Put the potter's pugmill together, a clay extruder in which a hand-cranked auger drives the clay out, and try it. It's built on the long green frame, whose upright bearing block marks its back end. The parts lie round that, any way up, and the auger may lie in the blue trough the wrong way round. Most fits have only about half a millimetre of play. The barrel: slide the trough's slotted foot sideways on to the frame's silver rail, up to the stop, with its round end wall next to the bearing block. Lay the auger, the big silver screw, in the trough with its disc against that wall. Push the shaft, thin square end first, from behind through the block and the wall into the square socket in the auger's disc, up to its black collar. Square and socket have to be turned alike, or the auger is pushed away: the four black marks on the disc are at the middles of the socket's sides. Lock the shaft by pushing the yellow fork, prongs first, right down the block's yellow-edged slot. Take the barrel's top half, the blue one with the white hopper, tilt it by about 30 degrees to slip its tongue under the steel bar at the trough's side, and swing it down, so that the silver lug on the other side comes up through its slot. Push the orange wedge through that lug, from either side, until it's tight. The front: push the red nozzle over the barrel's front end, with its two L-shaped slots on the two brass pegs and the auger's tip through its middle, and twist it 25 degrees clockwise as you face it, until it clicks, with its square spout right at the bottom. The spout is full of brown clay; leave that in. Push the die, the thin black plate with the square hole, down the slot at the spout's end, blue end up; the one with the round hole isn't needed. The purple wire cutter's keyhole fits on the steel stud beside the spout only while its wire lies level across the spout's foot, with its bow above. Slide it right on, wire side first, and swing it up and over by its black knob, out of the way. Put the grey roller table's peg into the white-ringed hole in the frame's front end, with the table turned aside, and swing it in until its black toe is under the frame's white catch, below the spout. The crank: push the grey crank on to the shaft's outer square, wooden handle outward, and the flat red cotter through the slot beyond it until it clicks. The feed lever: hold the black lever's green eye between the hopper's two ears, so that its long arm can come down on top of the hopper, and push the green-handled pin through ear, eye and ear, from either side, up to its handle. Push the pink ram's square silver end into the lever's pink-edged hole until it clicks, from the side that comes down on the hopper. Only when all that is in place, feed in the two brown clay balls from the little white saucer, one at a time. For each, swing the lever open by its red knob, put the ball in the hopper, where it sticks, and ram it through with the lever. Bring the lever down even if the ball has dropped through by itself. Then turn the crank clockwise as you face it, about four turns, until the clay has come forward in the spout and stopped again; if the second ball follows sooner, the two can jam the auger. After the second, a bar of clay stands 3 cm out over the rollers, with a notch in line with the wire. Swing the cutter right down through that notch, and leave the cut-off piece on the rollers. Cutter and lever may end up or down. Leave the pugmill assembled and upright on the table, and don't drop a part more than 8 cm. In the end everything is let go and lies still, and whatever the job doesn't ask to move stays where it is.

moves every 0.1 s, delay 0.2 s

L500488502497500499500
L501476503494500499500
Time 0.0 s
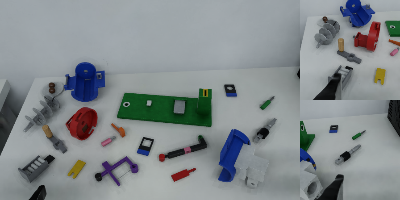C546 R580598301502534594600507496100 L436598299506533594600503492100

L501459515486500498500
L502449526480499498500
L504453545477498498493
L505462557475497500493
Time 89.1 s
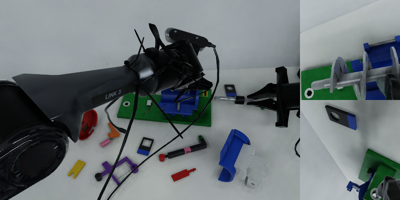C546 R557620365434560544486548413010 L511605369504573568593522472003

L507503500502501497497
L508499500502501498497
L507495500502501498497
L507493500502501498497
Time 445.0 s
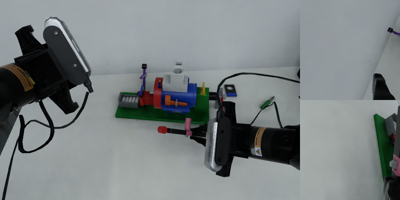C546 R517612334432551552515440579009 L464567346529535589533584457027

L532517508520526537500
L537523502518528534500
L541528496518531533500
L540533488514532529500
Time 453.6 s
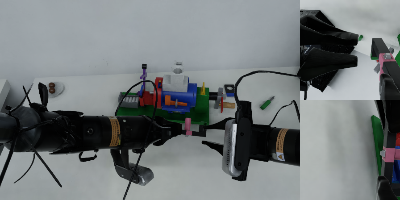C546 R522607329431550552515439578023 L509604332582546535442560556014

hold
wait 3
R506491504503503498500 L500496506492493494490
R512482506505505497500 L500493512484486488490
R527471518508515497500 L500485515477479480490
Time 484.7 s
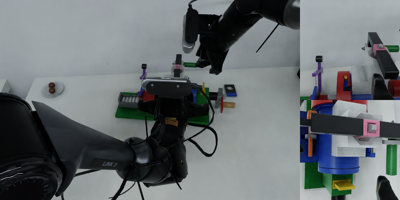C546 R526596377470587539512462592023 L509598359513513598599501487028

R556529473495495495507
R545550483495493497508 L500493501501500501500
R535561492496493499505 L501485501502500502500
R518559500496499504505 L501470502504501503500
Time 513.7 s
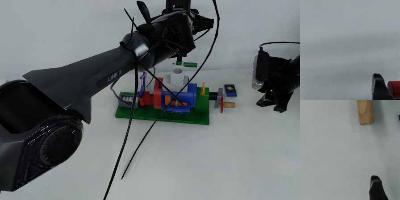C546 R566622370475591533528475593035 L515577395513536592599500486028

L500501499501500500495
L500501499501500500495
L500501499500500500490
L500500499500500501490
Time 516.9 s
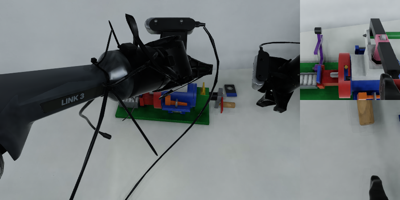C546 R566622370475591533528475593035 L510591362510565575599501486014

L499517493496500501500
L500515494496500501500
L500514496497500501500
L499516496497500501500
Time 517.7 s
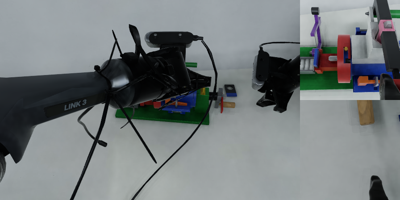C546 R566622370475591533528475593035 L509597359510570571599500486014

L499508498
L499507499
L499506499
L499506499
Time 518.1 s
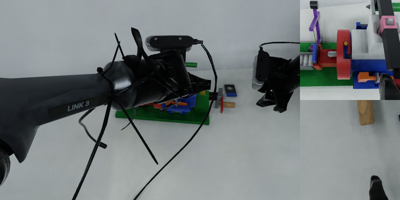C546 R566622370475591533528475593035 L509599358510571570599500486014

L500505499
L500504499
L500503500
L500502500
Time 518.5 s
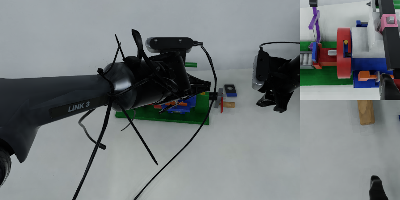C546 R566622370475591533528475593035 L509600358510571569599500486014

L500502500
L500502500
L500502500
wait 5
R494499497500497499500
R488498493499495497500
R477495491499492496500
R471492491500491496500
R472490492500491497500
R482491494500494498500
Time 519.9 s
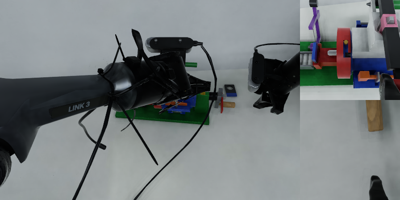C546 R562623368475592531523475594035 L509600358510571570599500486014

R485494496500495500500
R486495498500496501500
R485495499501497502500
R485495499501497502500
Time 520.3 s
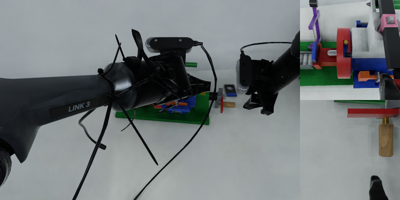C546 R556622367475592530517474595035 L509600358510571570599500486014

R485496500501497503500
R488497499500497502500
R490499500
R490502500
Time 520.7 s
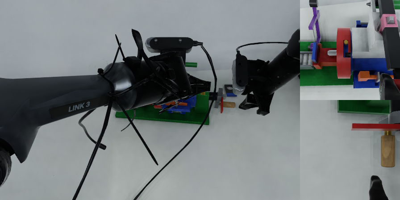C546 R553621367472591530516474595036 L509600358510571570599500486014

R490503501500498502500
R492501502
R495499502
R496498502
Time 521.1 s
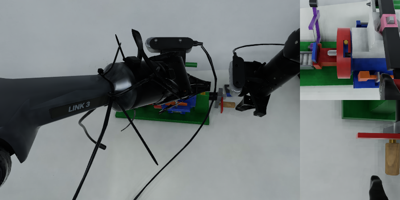C546 R551622366471591528515475596036 L509600358510571570599500486014

R497498502
R497498502
R498498502
R498498502
R499498502
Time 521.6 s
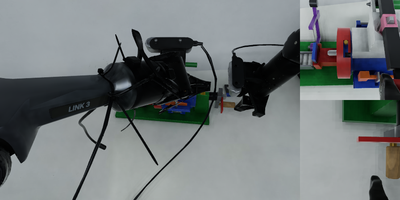C546 R550622366470591528515475596036 L509600358510571570599500486014

R499499502
hold
hold
hold
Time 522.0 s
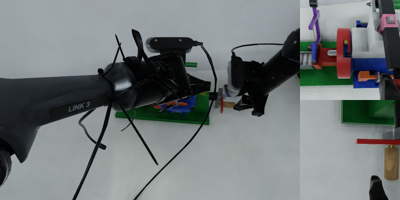C546 R549622367470591529514475596036 L509600358510571570599500486014

R498506502
R496511504
R496510504
R496510504
R496508504
R497508505
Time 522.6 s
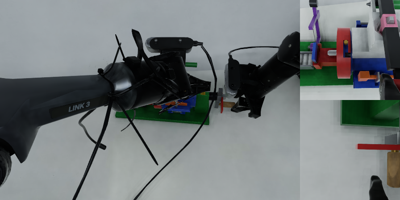C546 R548625368470591529514475596036 L509600358510571570599500486014

R497508504
R497508504
R497508503
R497507502
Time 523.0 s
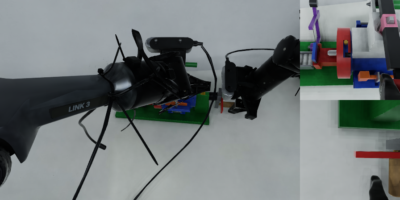C546 R547628369470591529514475596036 L509600358510571570599500486014

R498504501
hold
hold
hold
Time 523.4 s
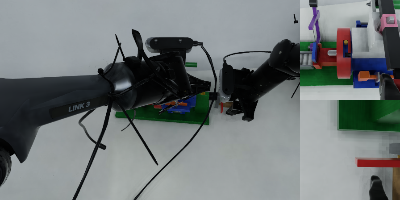C546 R546630369470591529514475596036 L509600358510571570599500486014

R500500500500500499494
R500500500500500499494
R501500500500500500488
R502500500500500499488
R502500500500500499488
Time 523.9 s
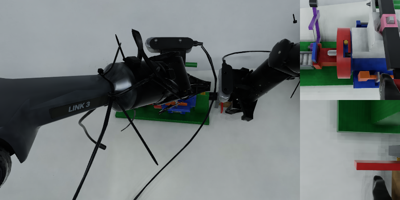C546 R546630370470591529514474596028 L509600358510571570599500486014

R501500500500500500488
R501500500500500500490
R501500500500500500491
R500500500500500500495
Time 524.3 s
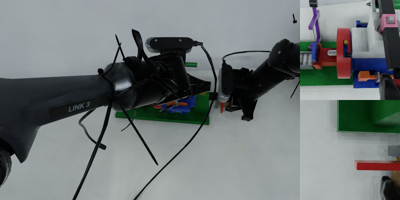C546 R546630370470591529514474596015 L509600358510571570599500486014

R500500500500500500495
R500500500500499500495
R500500500500500500504
hold
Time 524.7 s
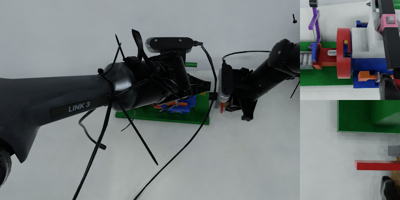C546 R546630370470591529514474596015 L509600358510571570599500486014

hold
R500501496
R499501492
R498500485
R497498478
R496491475
R496485474
R497477479
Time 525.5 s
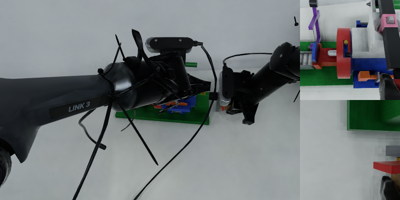C546 R546630366471591529514474595015 L509600358510571570599500486014

R497472485
R499470494
R500468502
R502470511
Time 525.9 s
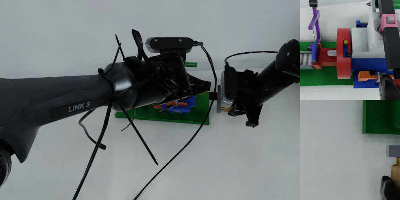C546 R545623360470591529514474596015 L509600358510571570599500486014

R502471519
R503478526
R504486531
R503501528
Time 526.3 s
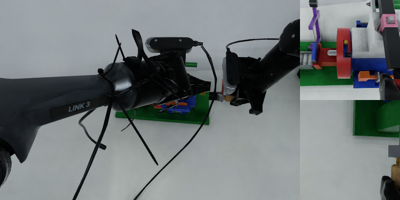C546 R545615364470591528512475596015 L509600358510571570599500486014

R503509524
R502515519
R502521516
R500525508
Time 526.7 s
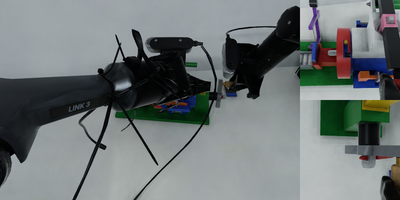C546 R547615374470591530513473595015 L509600358510571570599500486014

R500528503
R499528495
R498529487
R496524480
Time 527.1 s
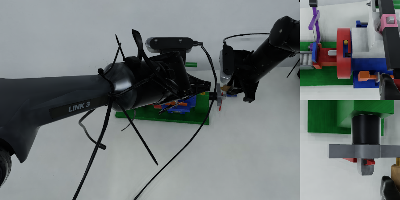C546 R547623377471591529513474596015 L509600358510571570599500486014

R495519474
R496508473
R496502471
R496493471
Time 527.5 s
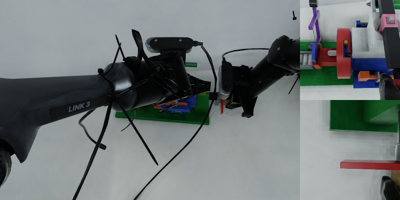C546 R546630371470591529514474596015 L509600358510571570599500486014

R496486472
R496479478
R497473484
R498470492
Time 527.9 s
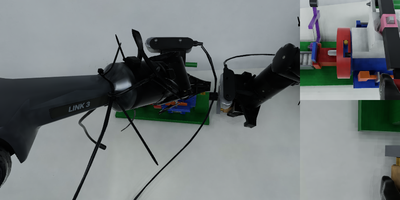C546 R546628363470591529514474595015 L509600358510571570599500486014

R499467499
R501468509
R502470517
R503476525
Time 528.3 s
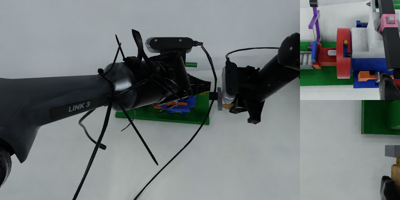C546 R545620360470591528513475596015 L509600358510571570599500486014

R504483531
R503497531
R503507527
R502515521
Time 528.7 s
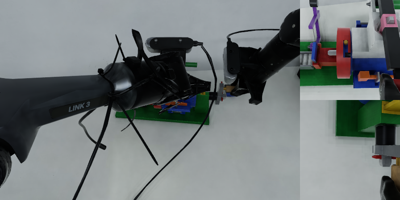C546 R546613369470591530513473595015 L509600358510571570599500486014

R502520517
R501525509
R500528505
R499528496
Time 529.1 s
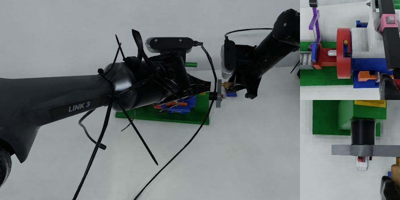C546 R547618376471591529513474596015 L509600358510571570599500486014

R498529489
R497523484
R496518481
R497510484
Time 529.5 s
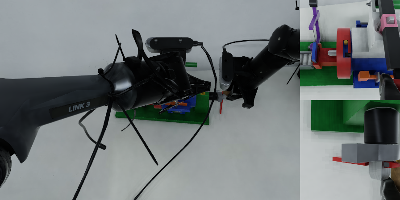C546 R547627375470591529513474596015 L509600358510571570599500486014

R498504488
R499503491
R499502493
R499501495
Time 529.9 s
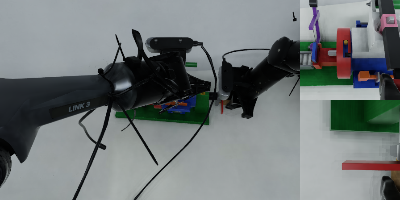C546 R546630371470591529514474595015 L509600358510571570599500486014

R500501495
R500501496
R499501495
R499501496
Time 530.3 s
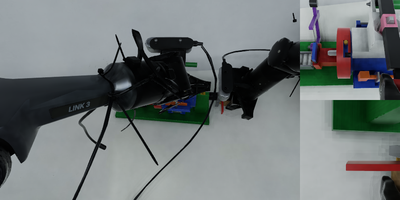C546 R546630371470591529514474595015 L509600358510571570599500486014

R500501498
hold
hold
hold
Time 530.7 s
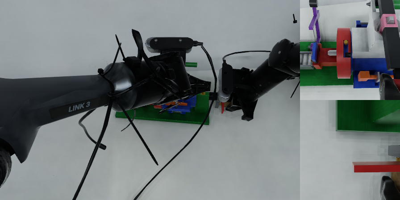C546 R546630370470591529514474596015 L509600358510571570599500486014

R499500496
R499500493
R498499487
R498497482
R497490480
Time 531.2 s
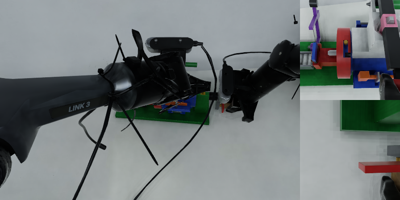C546 R546630368470591529515475596015 L509600358510571570599500486014

R497484479
R498477484
R498473489
R500470498
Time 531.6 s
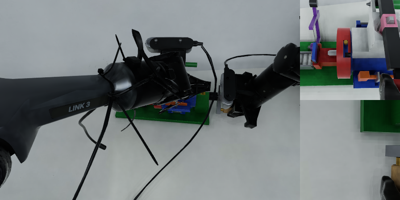C546 R545627362470591529515474596015 L509600358510571570599500486014

R501468505
R502470515
R503472522
R504479527
